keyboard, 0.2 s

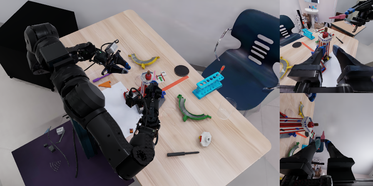R 60 806 607, 10 14 99, 10 -99 13, 13. L -43 858 719, 90 19 -38, -37 -11 -92, 19. Camera 1094, 1 82 57, 100 -1 0

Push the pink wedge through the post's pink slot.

R> a5 f21 s6 i2 l2 x13 L> d2 f1 s7 i2 e2 l1
